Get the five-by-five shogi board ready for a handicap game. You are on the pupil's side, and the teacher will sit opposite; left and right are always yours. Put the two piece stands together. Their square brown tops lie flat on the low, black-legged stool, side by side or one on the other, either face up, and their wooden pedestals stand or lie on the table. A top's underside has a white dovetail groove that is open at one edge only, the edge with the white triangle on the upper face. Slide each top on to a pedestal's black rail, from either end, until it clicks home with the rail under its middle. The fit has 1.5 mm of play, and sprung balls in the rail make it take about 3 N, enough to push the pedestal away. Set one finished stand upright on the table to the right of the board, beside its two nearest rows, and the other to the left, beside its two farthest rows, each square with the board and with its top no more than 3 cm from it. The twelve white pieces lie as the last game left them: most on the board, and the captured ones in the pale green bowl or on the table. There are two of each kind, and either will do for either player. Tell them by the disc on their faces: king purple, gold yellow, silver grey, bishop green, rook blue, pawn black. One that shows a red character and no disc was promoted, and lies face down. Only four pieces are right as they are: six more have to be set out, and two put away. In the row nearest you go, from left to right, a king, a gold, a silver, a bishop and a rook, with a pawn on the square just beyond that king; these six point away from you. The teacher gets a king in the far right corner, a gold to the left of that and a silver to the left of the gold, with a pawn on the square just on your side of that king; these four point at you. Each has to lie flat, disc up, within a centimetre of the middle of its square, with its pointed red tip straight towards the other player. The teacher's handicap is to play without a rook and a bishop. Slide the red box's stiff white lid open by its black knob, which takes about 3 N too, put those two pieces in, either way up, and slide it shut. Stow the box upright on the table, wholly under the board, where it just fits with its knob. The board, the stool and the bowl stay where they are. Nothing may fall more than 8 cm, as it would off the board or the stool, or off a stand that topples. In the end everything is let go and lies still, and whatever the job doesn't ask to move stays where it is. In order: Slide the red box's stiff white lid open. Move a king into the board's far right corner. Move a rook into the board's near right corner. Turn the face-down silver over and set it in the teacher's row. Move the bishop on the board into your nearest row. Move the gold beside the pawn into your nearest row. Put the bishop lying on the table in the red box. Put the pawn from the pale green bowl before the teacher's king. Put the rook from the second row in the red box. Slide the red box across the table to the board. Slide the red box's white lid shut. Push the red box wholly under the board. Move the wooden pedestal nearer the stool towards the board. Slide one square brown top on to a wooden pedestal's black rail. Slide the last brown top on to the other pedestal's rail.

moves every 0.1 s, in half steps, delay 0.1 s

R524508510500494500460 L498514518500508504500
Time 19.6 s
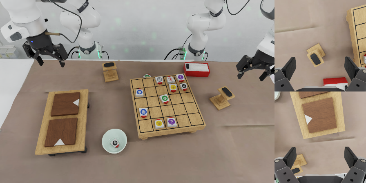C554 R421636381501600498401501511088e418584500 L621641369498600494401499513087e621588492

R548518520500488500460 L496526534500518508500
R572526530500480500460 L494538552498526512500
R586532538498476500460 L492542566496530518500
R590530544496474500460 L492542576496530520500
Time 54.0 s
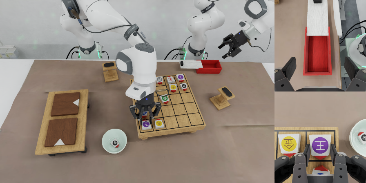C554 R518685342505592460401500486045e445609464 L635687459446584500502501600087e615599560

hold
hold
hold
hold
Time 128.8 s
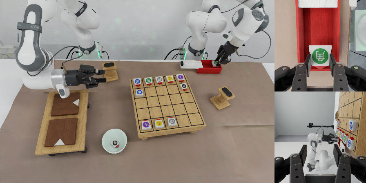C554 R471655387600500507500600500053e411591482 L638706458480598502502498600036e661630576

L490522492494498502490
L490524492
L490526494e504508502
L490524494e504510502
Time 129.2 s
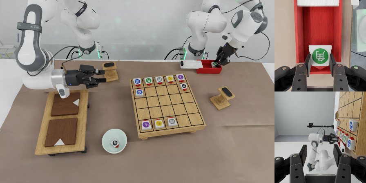C554 R471655387600500507500600500053e411591482 L638708457480598501503499600036e662631576

L490518494
L488510492496496502490
L488504490496496502490
L488504490496496502490
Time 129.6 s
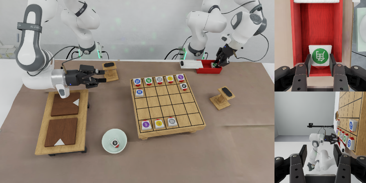C554 R471655387600500507500600500053e411591482 L638711458480598502503499600036e662632576

L488504490496496502490
L488504492
L490504496
L494502498
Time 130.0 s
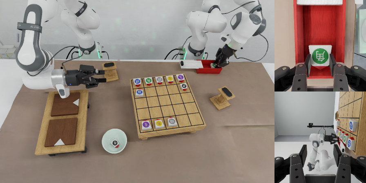C554 R471655387600500507500600500053e411591482 L637711457479598500502500600036e662632576

hold
hold
hold
hold
R502508488496500508491 L500498500498500500514
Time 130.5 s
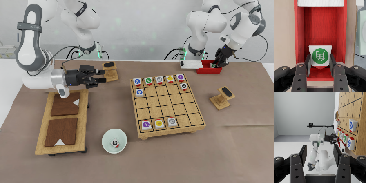C554 R471655387600500507500600500053e411591482 L637711457479598500501500600036e662632576

R504518478492498516491 L500498500498500500508
R508530458484498528491 L500498500500500500508
R512540442478498538500
R516546432474496542500 L500482500e512524504
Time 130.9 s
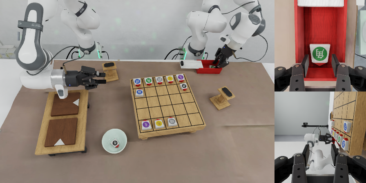C554 R472658385599509508491600496044e412591482 L637711457479598500501500600044e662632576

R518550426472496544500 L500464500e514530506
R518554422472494542500 L500444500
R516558422472494542500 L502428502
R516560420472494542500 L498424504
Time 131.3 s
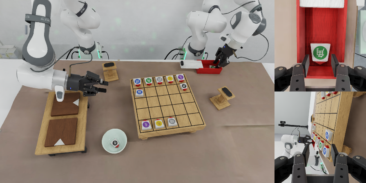C554 R473664376594534506467593482044e414591480 L637709456481598499501501600044e663633576

R516560420472494542500 L494426508
R518558420472494542500 L492444510502502506500
R518556420474492542500 L490460512502502506500
R518556420476490542500 L488472512504502506500
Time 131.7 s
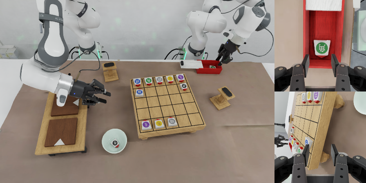C554 R475672366582557503447579468044e417593477 L638702455482598498501502600044e665635576

R518556420480490542500 L486478514504502506500
R520556418482488542500 L486478514504502506500e514520500
R520556418484488544500 L488478512504502506500e514520500
R520558416486486544500 L490480508
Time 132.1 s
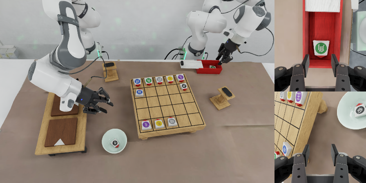C554 R477681356563577500431556454044e422597470 L638700456481598499501501600044e665636576

R518558416486486544500 L494486504
R518558414486486544500 L496492502
R518558412486486544500
R518558414488486542500
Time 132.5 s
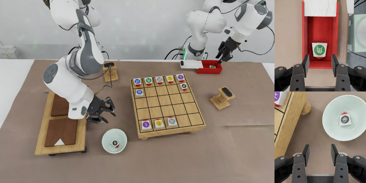C554 R478687348545589498425537445044e427603464 L637698457479598499502501600044e667638576

R518554420488488538500
R514546434492490530500
R510540446494492524500
R506534456496494520500
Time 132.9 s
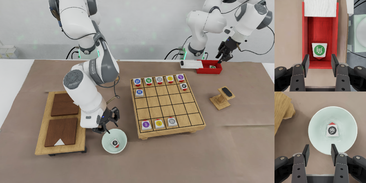C554 R480694338526596494424517437044e433611457 L637698457479598499502501600044e667638576

R504528462498496518500
R504524470498498516500
R506522474498498512500
R506522478500498512500
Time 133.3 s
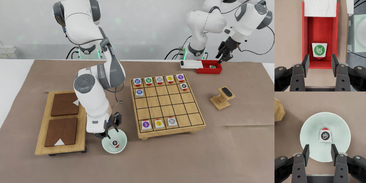C554 R480697333517598492425507434044e437616453 L637698457479598499502501600044e667638576

R504524480500498512500
R504524478500498512500
R504524480500500510500
R504520486
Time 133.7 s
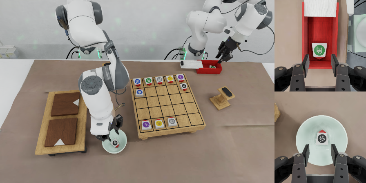C554 R481698331511599490426502432044e439620452 L637698457479598499502501600044e667638576

R502518490
R500514494
R500512496
R500512498
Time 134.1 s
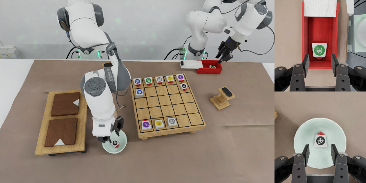C554 R481699330509599490426500432044e440622451 L637698457479598499502501600044e667638576

R502512496
R502510496
R500506498
hold
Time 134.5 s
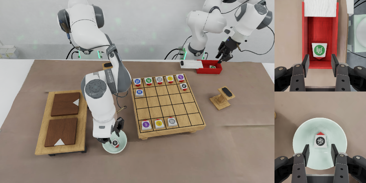C554 R481701330509599491426500433044e440623450 L637698457479598500502501600044e667638576

hold
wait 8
R500514502
R502528500
R504542498
